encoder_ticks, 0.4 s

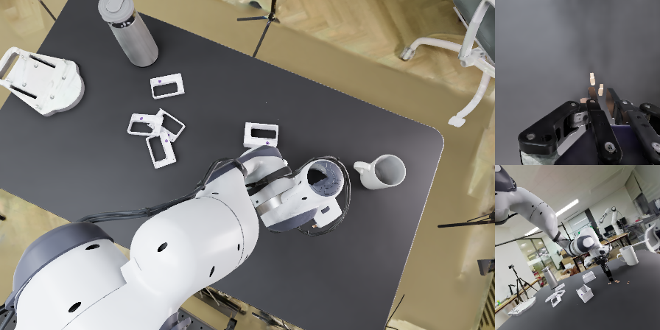R joints -11 37 -12 -113 15 149 40, 555 -245 23, 0 0 -100, 97 26 0, 19. Camera 400 -163 964, 18 9 -98, 47 -88 0
1923,2470,1909,760,2224,3740,2508,19

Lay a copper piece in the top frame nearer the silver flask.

1917,2481,1914,772,2225,3739,2502,20
